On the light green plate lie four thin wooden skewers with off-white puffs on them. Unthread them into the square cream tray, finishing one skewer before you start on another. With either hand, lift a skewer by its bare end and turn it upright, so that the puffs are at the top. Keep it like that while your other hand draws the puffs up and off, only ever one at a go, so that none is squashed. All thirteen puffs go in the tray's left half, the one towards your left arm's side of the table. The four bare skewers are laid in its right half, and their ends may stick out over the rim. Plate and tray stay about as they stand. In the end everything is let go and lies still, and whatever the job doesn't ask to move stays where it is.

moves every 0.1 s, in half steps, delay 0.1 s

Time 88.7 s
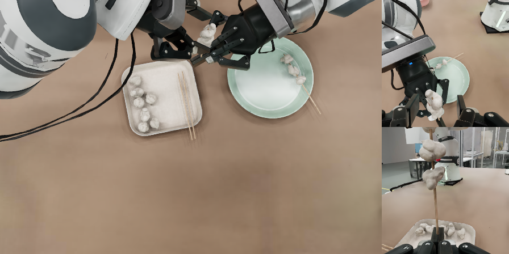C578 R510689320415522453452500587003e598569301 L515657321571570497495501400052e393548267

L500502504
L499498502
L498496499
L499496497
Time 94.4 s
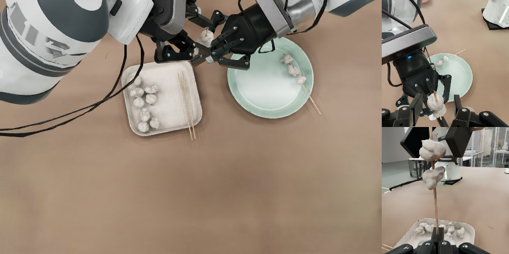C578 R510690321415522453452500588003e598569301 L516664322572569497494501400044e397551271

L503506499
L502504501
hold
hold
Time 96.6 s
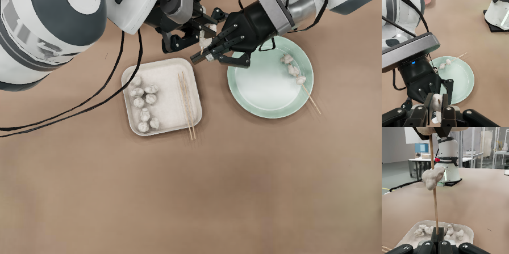C578 R510688321415522453452500588003e599568300 L517656324571571498495502400015e394549268

R503514495 L403474479495500502490
R504516496 L389540476495500506490
R500510500 L399608474494498513490
R496504503 L416650476496500516490
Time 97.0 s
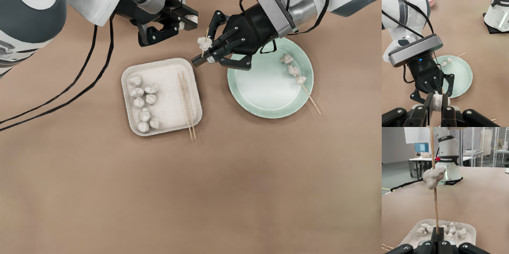C578 R511689320415522453452502588003e599568300 L507652323570571499497502400015e387546263

R496500504 L435666483498498517490
R496498504 L448672492500498518490
R496498504 L460668496500498518490
R496498504 L466662496500498518490
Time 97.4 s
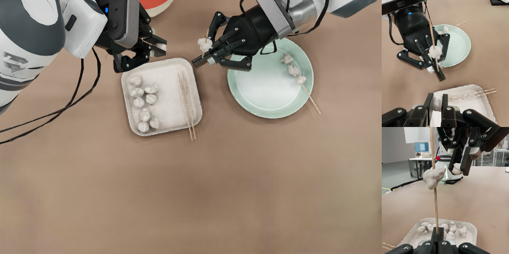C578 R511690320415522453452502588003e598569300 L495675320565576499499500400015e392548268

R496498504 L477642502502498514490
R496498503 L485626504503498513490
L492604507502498510490
L498588508503500508490
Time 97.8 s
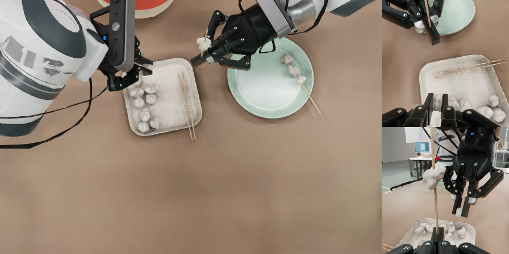C578 R510689320415522453451500587003e598569300 L489696318559581500500500400015e402554276

L502566510
L505548512
L506530510502500501516
L506516510502500501516
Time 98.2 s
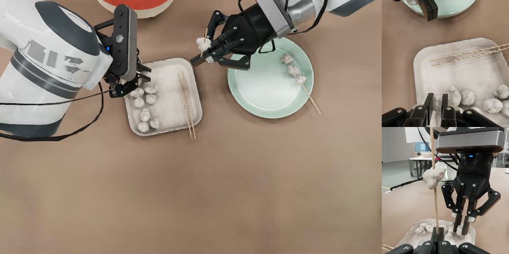C578 R510689320415522453451500587003e598569300 L488706319557582500500500400015e408559280

L507508508502500501515
L506504505500500500507
L506480505
L506458505
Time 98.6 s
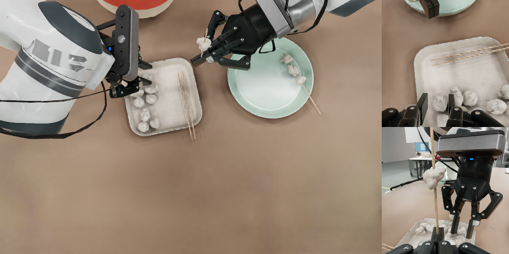C578 R510689320415522453452500587003e598569301 L489707319557582500500500400030e408560281

L521420506501502494514
L538384505499502488514
L551360505498504481511
L558350504496504476500
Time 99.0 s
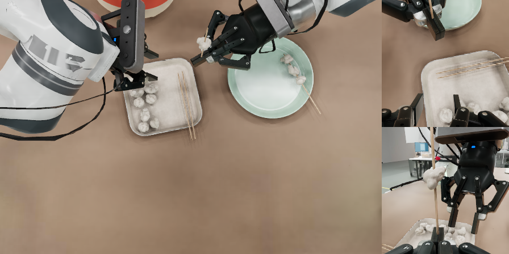C578 R510689320415522453452500588003e598569301 L494698321559581501499502400043e406557278

L563360500495506475500
L564372496494506477500
L566406493493506483500
L569434492493504487500
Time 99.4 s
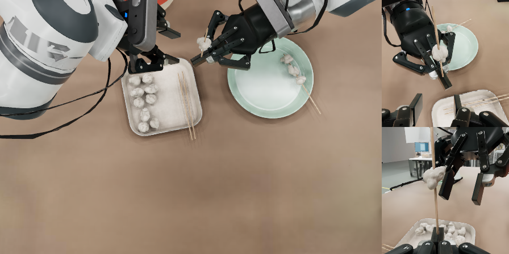C578 R510689320415522453452500588003e598569301 L504678323568573500497503400044e399552273

L567462491495504493500
L565482490493504496500
L549496491494502499500
L531506495
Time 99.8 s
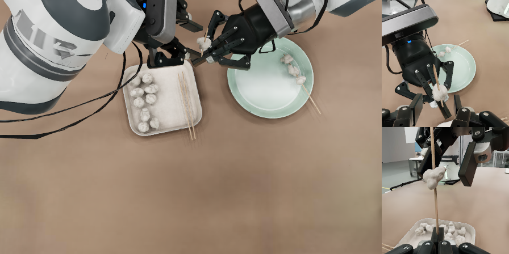C578 R510689320415522453452500588003e598569301 L513671323572570499496503400044e399552272

L517510497
L507508499
L505506498
L505504498
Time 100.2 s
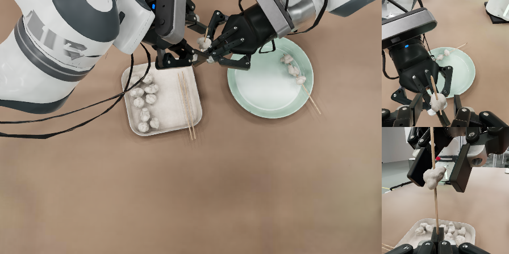C578 R510689320415522453452500588003e598569301 L516671322572570498495502400044e401553273

L504502500
hold
hold
hold
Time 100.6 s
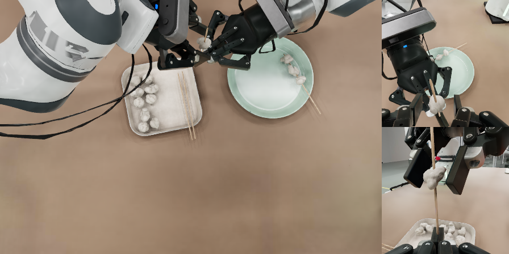C578 R510689320415522453452500588003e598569301 L516671322571570497495501400044e401553274

hold
hold
hold
hold
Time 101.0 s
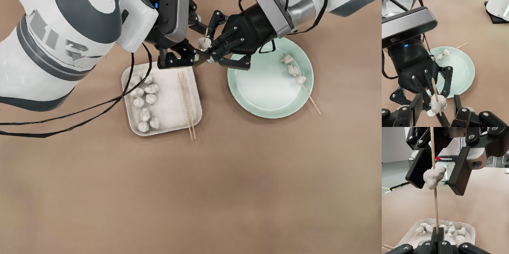C578 R510689320415522453452500588003e598569301 L516672322571570497496500400044e401553274

hold
L498498499500500500461
L497498501500500500461
L497498501500500500464
L498498499500500500474
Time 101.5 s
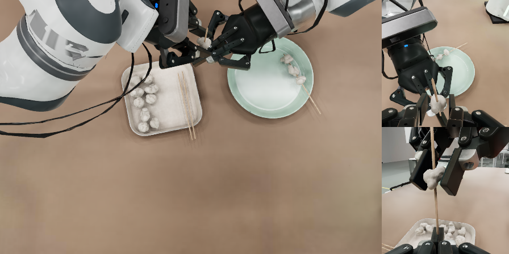C578 R510689320415522453452500588003e598569301 L516672322571570497496500400026e401553274

L498498499500500500483
L497498501500500500492
L497472501500500500493
L497444501500500500493
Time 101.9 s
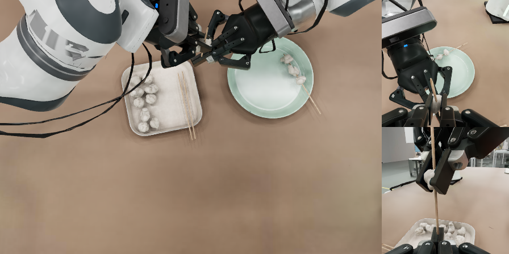C578 R510689321415522453452500588003e599569301 L516672322571570497495500400012e401553274

L497410501
L496380500
R497502496 L493360496
R498506495 L490350493
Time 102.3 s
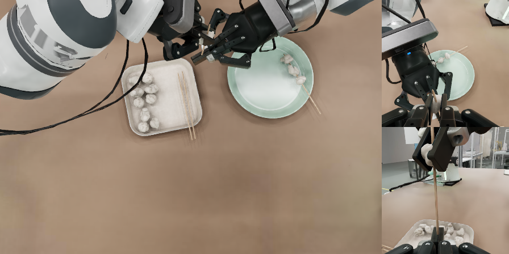C578 R510688321414521453452500588003e599569301 L517664323569572497495501400012e397551271

R500510496 L458380463498500495490
R502512496 L427412437498500495490
R505512498 L411486422498504499490
R504506500 L404556414497508505490
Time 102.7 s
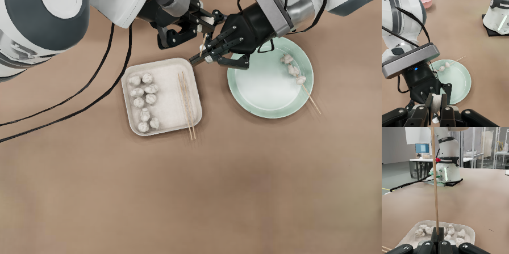C578 R510689320415522452451500587003e598569301 L514649321570571498496502400012e389547265

R504498502 L417616421499510511490
R501492503 L434650436500512513490
R501492503 L448660452503512513490
R501492503 L461666463505512513490
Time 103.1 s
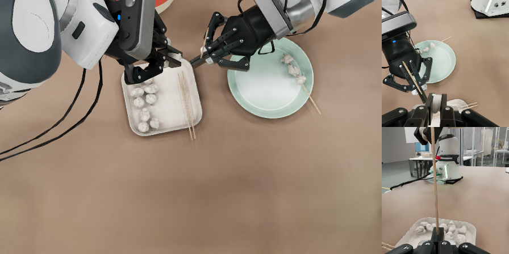C578 R510690320415522453452501587003e598569301 L502664310566575494493499400012e387546262

R504492500496506491498 L469664469506512514490
R506494496491512482498 L472658471506512514490
R512494490483524467498 L481640475505510512490
R515490483477534453498 L487624480506510510490
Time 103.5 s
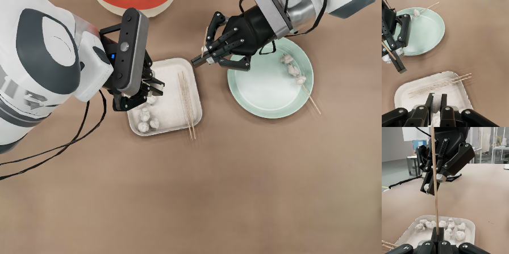C578 R511692321415525455454504589003e599568300 L495687305560579491487499401012e397550269

R519486476470542443498 L495602488505508507490
R521480470469546437498 L499586493506506505490
R525478468467548437498 L504566500505504503490
R526478466467548437498 L505550503505502503490
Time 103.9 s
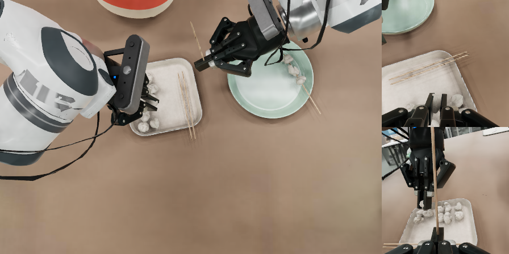C578 R513694320417545467476525594003e600560290 L492702302557582489484498401012e406556275

R528482467467550437498 L506532505506502501518
R527484469467550437498 L506518505506502501518
R524488465467550437498 L506510505506502501518
R522490464467548437498 L504506504504500500509
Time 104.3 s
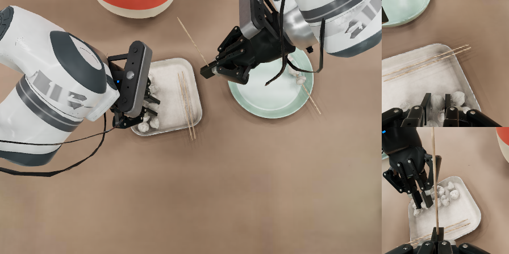C578 R517693316429566477510542590003e604553277 L493707302556582489483498401026e409559277

R513492460469548436498 L502482505
R508494462471544441498 L498460504
R503496468478536454498 L499462502
R499498466479536456498 L479426503503498495522
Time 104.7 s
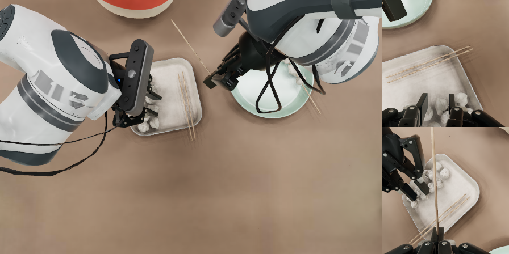C578 R519693311447582479542546578003e605550270 L493706303556582490483499401030e408558277

R500500473484530465498 L474436498502498496522
R495500469481532462498 L453410497499496493519
R492498476486526471498 L456426494499496493510
R482498464482532460498 L429408498497494487500
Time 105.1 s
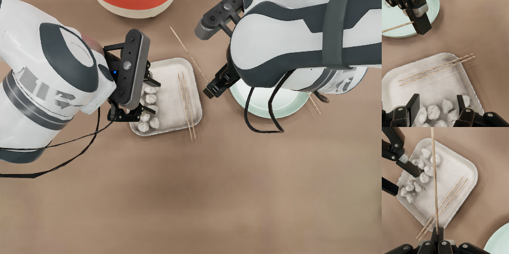C578 R519694306461590478560543567003e604550268 L492698305557582493485501401052e403554273

R474500454476540450498 L407394498496490480500
R467502441469546440498 L389380503495488475500
R461506436466550434498 L380370503494486472500
R457514438468550430498 L394384497495488475500
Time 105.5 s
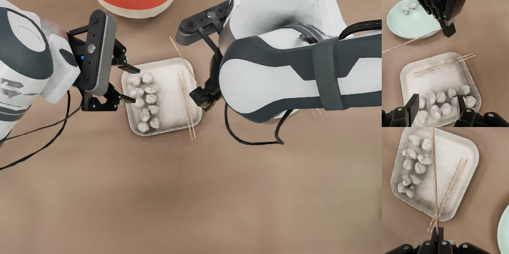C578 R517692298477594474579534552003e602550267 L482686308563578496490502400052e390548265

R458520446469550429498 L412402488495492478500
R464544460475542438498 L443434480495496484500
R470566471479536447498 L467460477496500491500
R479586488486524462498 L482478478496502494500
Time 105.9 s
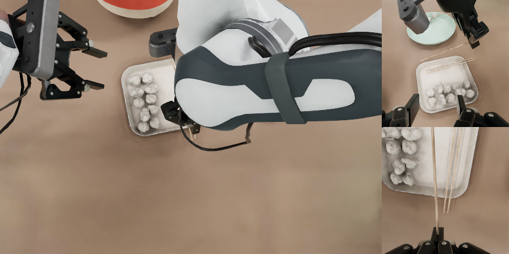C578 R511693287498593462595514528003e594555270 L471674310570572499496503400052e374543254

R488594496490516471498 L491488482496502496500
R494570504495510479498 L495490484496502496500
R496542504495506487498 L495492487496502496500
R495516506498504490498 L494490490
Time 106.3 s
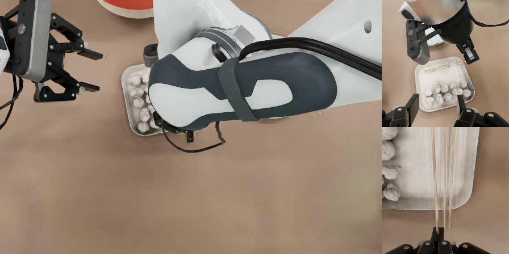C578 R510704286505591458598505521003e584562274 L470672309570571498496502400052e372543252

R495502506499504493498 L494492495
R496500504499504493498 L496494498
R499500502499504493498 L498496499
R502502501499502493498
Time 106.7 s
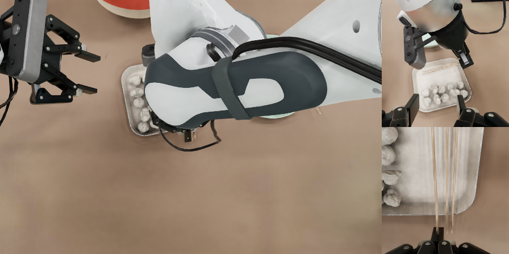C578 R509705286505590458598504520003e583563274 L469671307572570497495501400052e370543251

R504506502499500493498
R502506501
R502506501
hold
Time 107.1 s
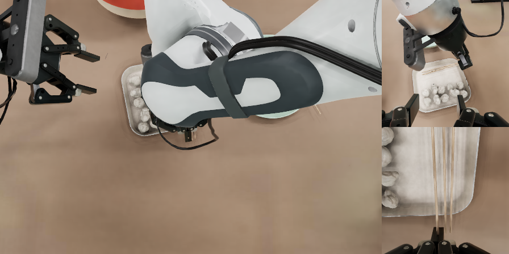C578 R510705286508590457598501519003e582564275 L469671307572570497495501400052e369543250

hold
hold
hold
hold
R500498500499500502514
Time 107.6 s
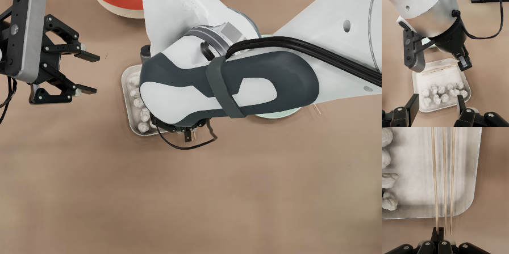C578 R509706286508590457598500519003e582565275 L469671307572570497495501400052e369543250

R500498500499500502511
R500498500499500502509
hold
R504470500502500501500
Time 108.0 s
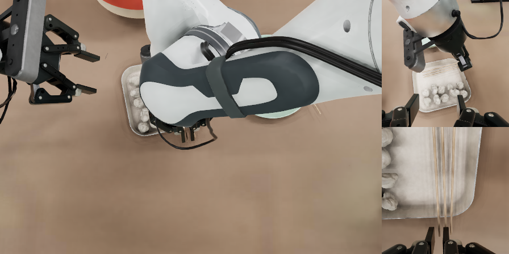C578 R509706286508590457598500519014e582565275 L469671307572570497495501400052e369543250

R508444502
R549418513512496504500
R589402524521492506500
R636408532531490509500
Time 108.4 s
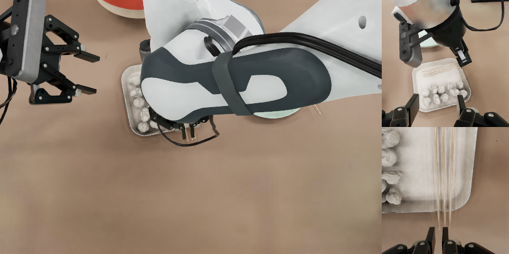C578 R511700288508591459598501521013e586561273 L469671307572570497495501400052e370543250

R666418531535488511500
R682438530532488512512
R688452526528486512512
R689468529517484511509
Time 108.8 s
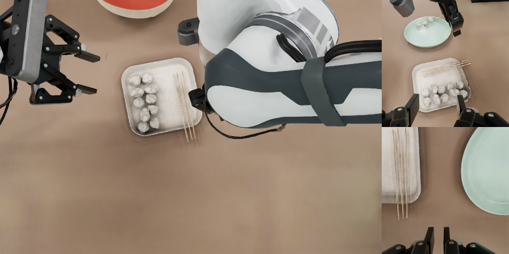C578 R530689295509596473596499527021e603550266 L469671307572570497495501400052e370543251

R687480533509480509500
R683490535497480505500
R675498538492478503500
R649502529488480501500
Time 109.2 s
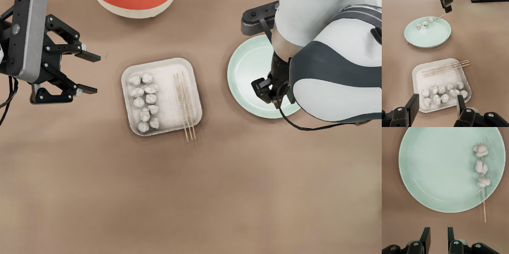C578 R557687302510597476594499534026e620545261 L469671307572570497495501400052e370543251

R622500520488482501500
R574498508492488503500
R538496499496490503500
R516496495500492504500
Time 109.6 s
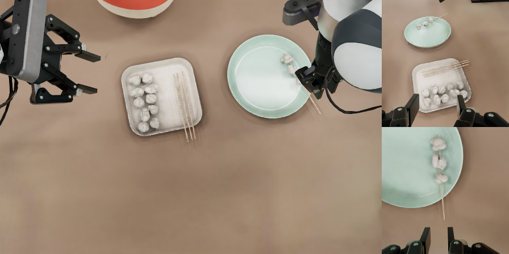C578 R574688306512595471592500539026e626544260 L469671307572570497495501400052e370543251

R508494493501492503500
R508494493501494503500
R507494495501494503500
R505494494
